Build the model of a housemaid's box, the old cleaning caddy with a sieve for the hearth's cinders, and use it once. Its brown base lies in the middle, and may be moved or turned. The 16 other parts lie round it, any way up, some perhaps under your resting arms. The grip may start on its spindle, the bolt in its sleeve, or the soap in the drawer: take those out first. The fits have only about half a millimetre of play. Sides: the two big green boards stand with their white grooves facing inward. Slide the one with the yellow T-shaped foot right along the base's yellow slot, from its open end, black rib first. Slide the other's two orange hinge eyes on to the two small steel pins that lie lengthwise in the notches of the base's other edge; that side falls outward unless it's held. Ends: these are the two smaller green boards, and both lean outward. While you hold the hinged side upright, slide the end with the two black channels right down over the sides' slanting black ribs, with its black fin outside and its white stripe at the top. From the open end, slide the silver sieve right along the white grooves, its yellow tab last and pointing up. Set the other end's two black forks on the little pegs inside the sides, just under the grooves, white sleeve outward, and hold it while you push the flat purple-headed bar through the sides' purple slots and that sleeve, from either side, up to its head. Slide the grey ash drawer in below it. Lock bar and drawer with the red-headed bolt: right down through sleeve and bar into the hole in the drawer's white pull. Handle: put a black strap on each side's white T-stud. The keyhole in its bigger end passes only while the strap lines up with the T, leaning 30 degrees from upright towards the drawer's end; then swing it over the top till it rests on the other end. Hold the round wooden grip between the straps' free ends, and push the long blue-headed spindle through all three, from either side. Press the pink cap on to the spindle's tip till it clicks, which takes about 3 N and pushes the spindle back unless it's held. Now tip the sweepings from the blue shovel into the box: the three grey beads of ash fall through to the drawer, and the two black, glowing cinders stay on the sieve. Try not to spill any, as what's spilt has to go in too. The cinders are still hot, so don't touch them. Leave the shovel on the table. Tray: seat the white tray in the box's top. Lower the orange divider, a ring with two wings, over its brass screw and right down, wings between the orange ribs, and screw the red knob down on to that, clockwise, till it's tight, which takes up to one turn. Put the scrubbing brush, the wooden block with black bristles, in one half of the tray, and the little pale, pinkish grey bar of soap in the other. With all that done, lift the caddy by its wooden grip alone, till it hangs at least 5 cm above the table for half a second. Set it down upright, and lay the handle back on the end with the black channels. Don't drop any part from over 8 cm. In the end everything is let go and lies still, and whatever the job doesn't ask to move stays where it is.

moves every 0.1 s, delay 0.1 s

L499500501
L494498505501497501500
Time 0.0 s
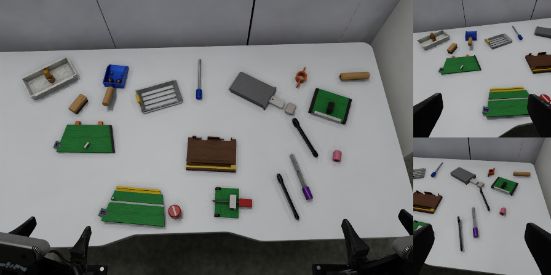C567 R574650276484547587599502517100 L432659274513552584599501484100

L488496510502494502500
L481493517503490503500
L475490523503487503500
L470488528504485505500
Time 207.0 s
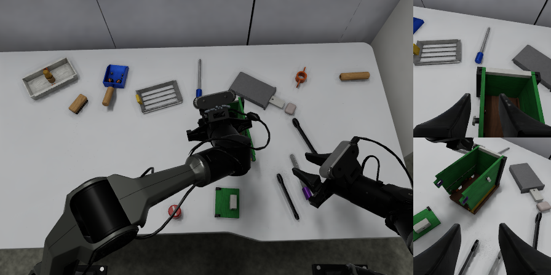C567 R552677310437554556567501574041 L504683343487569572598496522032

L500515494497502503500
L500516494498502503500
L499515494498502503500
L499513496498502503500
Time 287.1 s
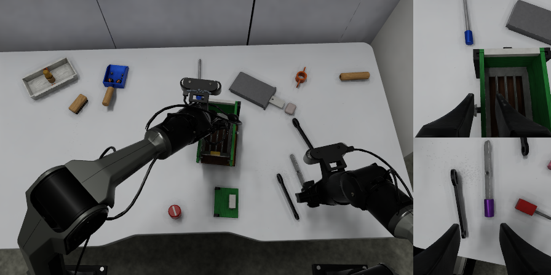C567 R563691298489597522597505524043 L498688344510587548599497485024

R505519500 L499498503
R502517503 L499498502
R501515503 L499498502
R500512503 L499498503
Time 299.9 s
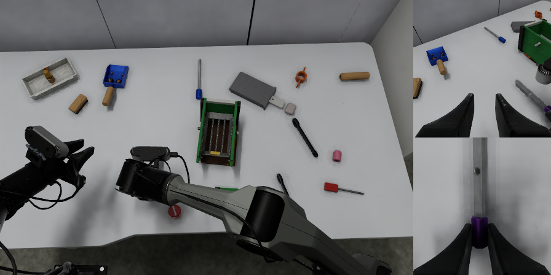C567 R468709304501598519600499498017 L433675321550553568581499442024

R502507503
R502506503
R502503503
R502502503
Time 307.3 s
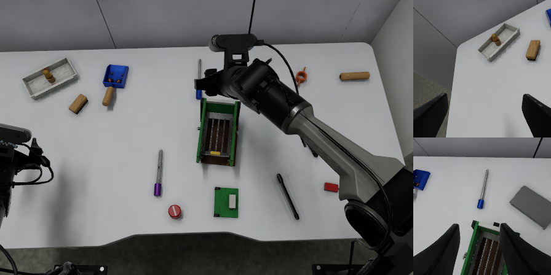C567 R508659355474576560596518520043 L388673325472555578587549497087

R523482516509499500500 L487500489494492501500
R525482514510499499500 L492502489493494499500
R529481513511500498500 L495504487492495498500
R535477514513499497500 L497508484490495496500
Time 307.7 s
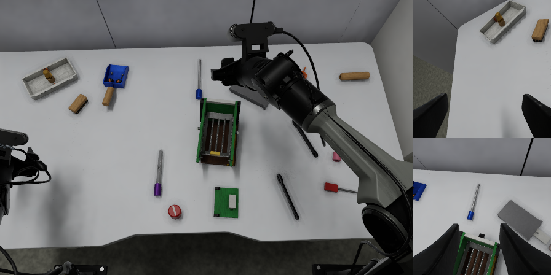C567 R516652359474570566596515522043 L385677320466563569587549498087

R526482512510500498500 L498503490493496497500
R528484511511500497500 L504503492494499495500
R532485511512500497500 L510503492494501493500
R538484512514500496500 L514506490492502491500
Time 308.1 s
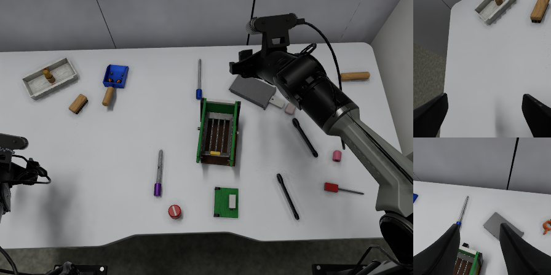C567 R525647362476563574597509523043 L386681315467572560590544497087

R543484514515501495500 L519506492493504490500
R544487514515502494500 L522504494494505489500
R544490513515502494500 L524502496495506488500
R544495506516499493500 L528499499497508487500
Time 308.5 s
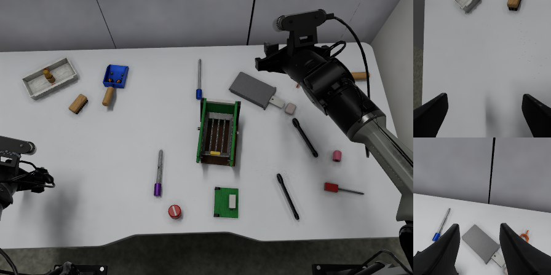C567 R539643365481554582597500523043 L392685311478581554594533489087

R543499500516497492500 L530497501499509487500
R537501496514496493500 L528495502500509488500
R530507487511492494500 L528491504502509488500
R524512479509488494500 L529488506503510488500
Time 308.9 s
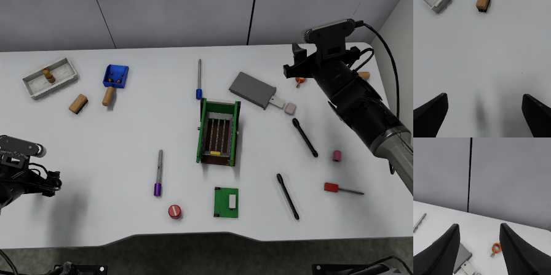C567 R554643365484542589596487524043 L402687310495586552596518479087

R520515475508487494500 L529487507504510489500
R511519472504486495500 L529485509506510489500
R504522468501485497500 L528483509507510490500
R500525465499485499500 L528481510508510490500
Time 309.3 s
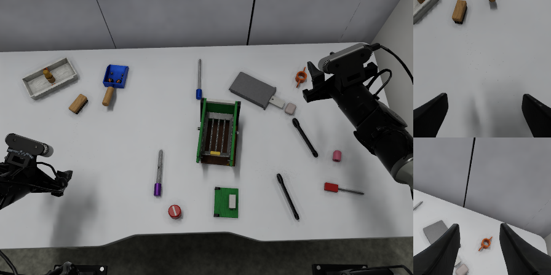C567 R561649355474538589591477536043 L411685312513583554595506469087

R498518475499489500500 L520483508506508493500
R496518475497490501500 L519481509507508493500
R494520471496490502500 L522479510509509492500
R494526465494489502500 L525477511510510491500
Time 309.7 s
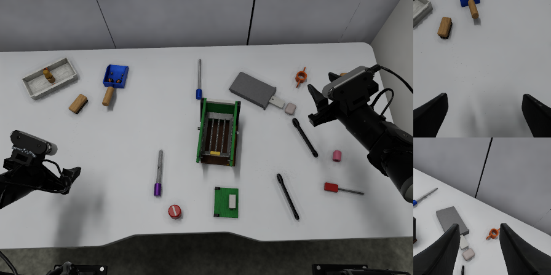C567 R561655347466540585586477546043 L416683313522580556593501462087

R494520474495491502500 L519480509509508493500
R493519473495492503500 L519478509509508494500
R492520470494492504500 L522475510510509493500
R491525463492490504500 L525471511511510492500
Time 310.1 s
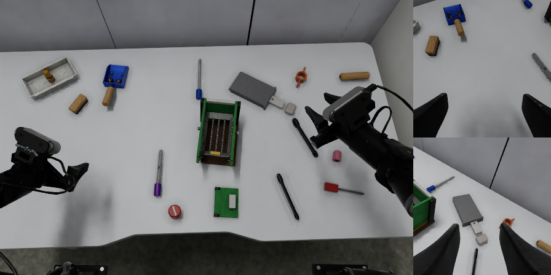C567 R560661338458544579581479555043 L422679315532574560589498455087

R492518473494493504500 L520476508509508494500
R491518472493492504500 L524478507506508493500
R490519469492492505500 L529479507503509491500
R488523462491491505500 L534478507502510489500
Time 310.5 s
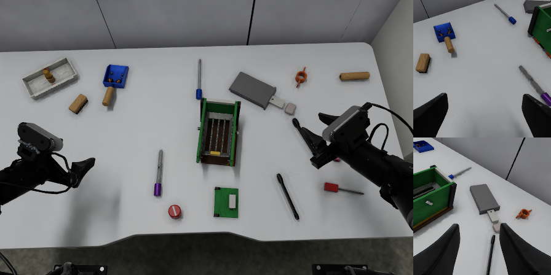C567 R558667329450548572576484563043 L428674317541568561585495448087

R490517471493493504500 L526483505501508491500
R490516471492494505500 L524489503497506491500
R489517468491494505500 L526493502493506491500
R487520460489492506500 L529494502491507490500
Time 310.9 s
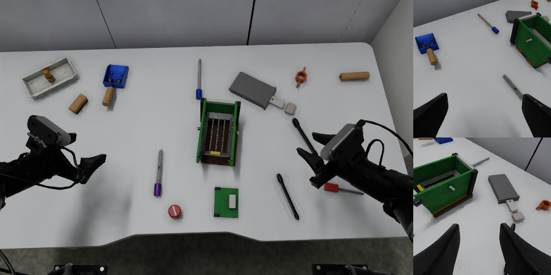C567 R555673319444552564571491570043 L436671319551564557580488442087

R489515470492494505500 L522495501493506493500
R493508483495497504500 L523499498490506494500
R496503493497499504500 L527503497485506494500
R498501496498500503500 L530507495481506495500
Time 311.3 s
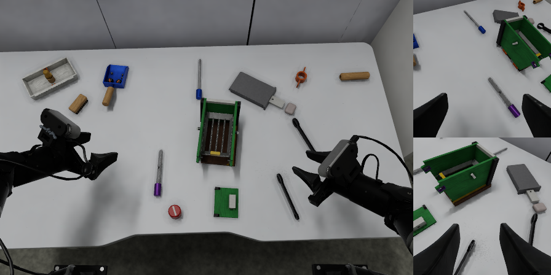C567 R552677311439554557567497574043 L443672319558566547576475440087

R498501497498500503500 L531509493478505497500
R498502497498500503500 L530510492478504500500
R498502497498500503500 L529511491477503502500
R497501497498500503500 L528512490478502505500
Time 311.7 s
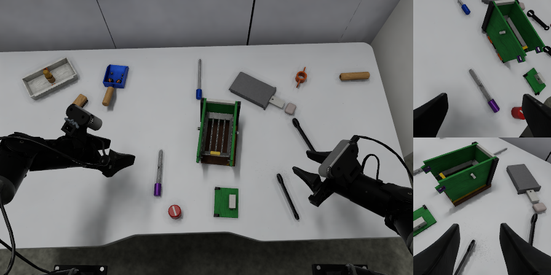C567 R553677311439554557567497574043 L453676317562573528573460445087

R497501497498500503500 L528513490478502507500
R497502497498500503500 L527513490479500509500
R497502497498500503500 L527513490480499511500
R497502497498500503500 L527514490482498513500
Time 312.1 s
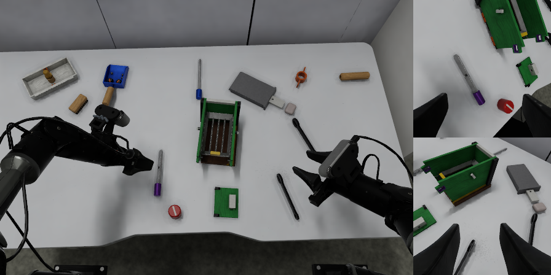C567 R553677311439554557567497574043 L462682314555583509576454454087

R497501497498500503500 L528514491484497515500
R497501497498500503500 L528515491486495517500
R497501497498500503500 L529515492489494519500
R497502497498500503500 L531515492492493520500
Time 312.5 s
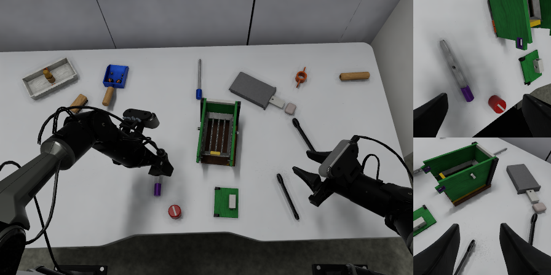C567 R553677311439554557567497574043 L471688311541591495585460465087

R497502497498500503500 L532514493495492521500
R498501497498500503500 L535514493500491521500
R498501498498500503500 L537513493504490520500
R498501498498500503500 L525507496504492514500
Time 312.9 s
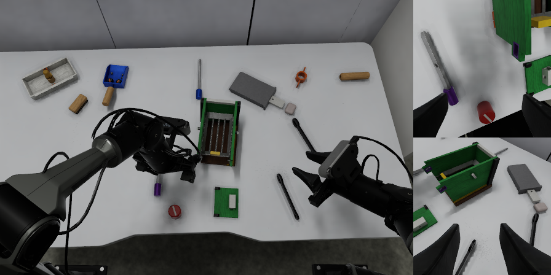C567 R552677311438554557567498574043 L483695309519598492594479474087

R499501498 L526505496507492512500
R499501498 L530505494509492511500
R499502498 L528504495509493510500
R499502498 L531503493510493508500
